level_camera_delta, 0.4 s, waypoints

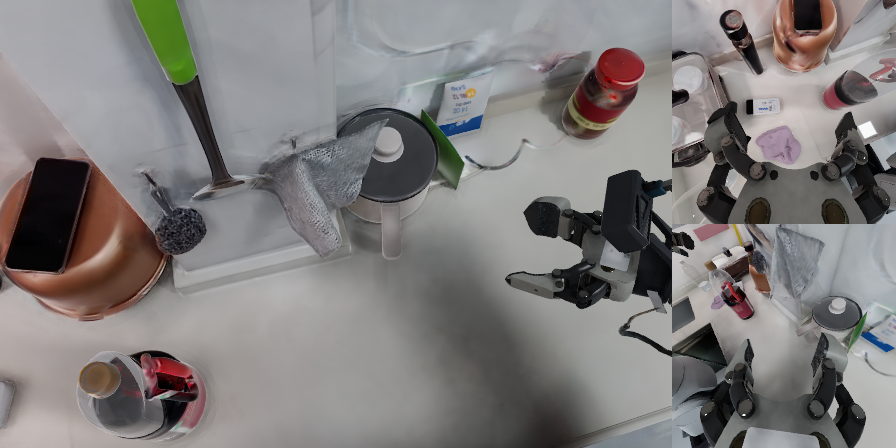R 203 550 209, -90 31 32, 38 15 91, 85. L -472 563 -11, 8 60 80, 99 1 -11, 121. Camera 866, 0 92 39, 100 0 0

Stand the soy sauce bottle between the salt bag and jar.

R450487459502482501499
